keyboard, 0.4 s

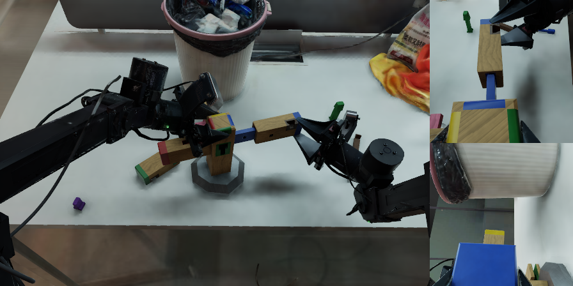R 200 581 462, -72 1 69, 0 100 -2, 44. L 19 529 425, 83 50 24, 27 0 -96, 48. Camera 716, 2 81 58, 100 -2 0

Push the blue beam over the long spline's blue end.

R> a6 s2 x14 L> x14
